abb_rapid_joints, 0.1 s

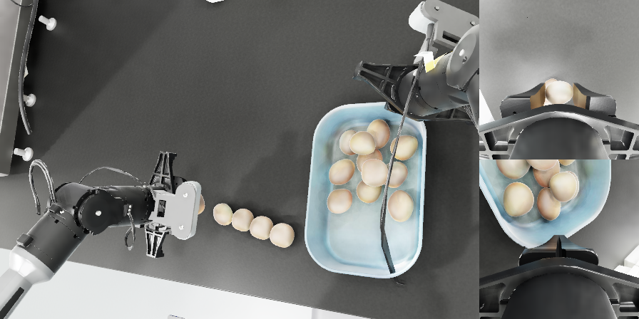R joints 16 117 -78 49 46 1, 398 -62 71, 15 60 -79, 23 75 62, 0. L joints -9 79 -42 1 49 88, 240 264 76, 17 -2 -98, 98 -13 17, 39. Camera 172 -218 693, 19 53 -83, 12 -85 -52
T_ROB_R: MoveAbsJ [16.2,117.0,-77.5,48.7,46.5,0.9], vmax, fine, tool0;
T_ROB_R: g_MoveTo 0.0;
T_ROB_L: MoveAbsJ [-8.9,79.1,-41.6,0.7,48.6,88.1], vmax, fine, tool0;
T_ROB_L: g_MoveTo 39.2;

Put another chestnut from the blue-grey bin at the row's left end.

T_ROB_R: MoveAbsJ [16.2,117.3,-77.8,47.7,46.8,1.7], vmax, fine, tool0;
T_ROB_L: MoveAbsJ [-5.3,84.4,-41.4,1.1,46.6,96.1], vmax, fine, tool0;
T_ROB_L: g_MoveTo 17.1;
